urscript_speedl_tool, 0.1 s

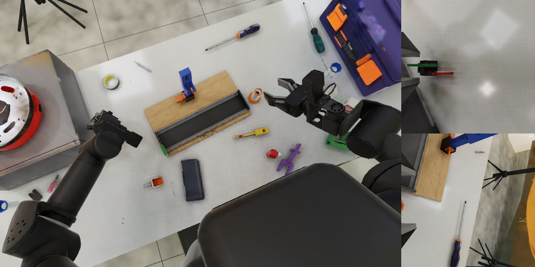R 237 704 283, -57 54 62, 74 0 68, 59. L -390 860 215, -54 79 29, -47 0 -88, 26. Camera 893, 0 98 19, 100 0 0

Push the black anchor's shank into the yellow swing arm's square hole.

speedl(in_tool([0.000, 0.000, 0.000, 0.00, 0.00, 0.00]), a=5) # right
rq_move(112) # right
speedl(in_tool([-0.006, 0.000, 0.028, 0.00, 0.00, 0.00]), a=5) # left
rq_move(196) # left
